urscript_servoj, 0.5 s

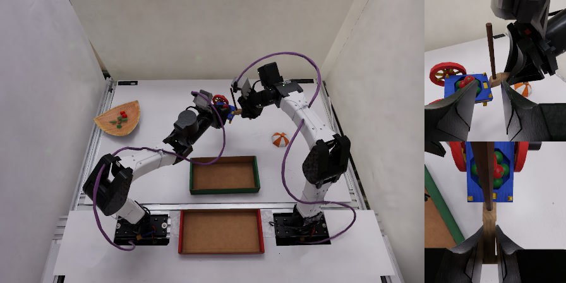R joints 19 105 102 -54 -30 -37, 390 -95 191, 28 63 -73, 91 -41 0, 14. L joints -41 88 53 38 -2 -14, 371 -15 250, 78 -62 6, -62 -75 23, 36. Camera -181 18 937, 51 1 -86, 0 -100 -1
servoj([0.3328, 1.8260, 1.7785, -0.9357, -0.5253, -0.6408]) # right
rq_move(214) # right
servoj([-0.7188, 1.5321, 0.9256, 0.6658, -0.0383, -0.2391]) # left
rq_move(150) # left

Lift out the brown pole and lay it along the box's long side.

servoj([0.3320, 1.8180, 1.7781, -0.9283, -0.5445, -0.6418]) # right
rq_move(255) # right
servoj([-0.7306, 1.6379, 1.0666, 0.6738, -0.0663, -0.2307]) # left
rq_move(171) # left
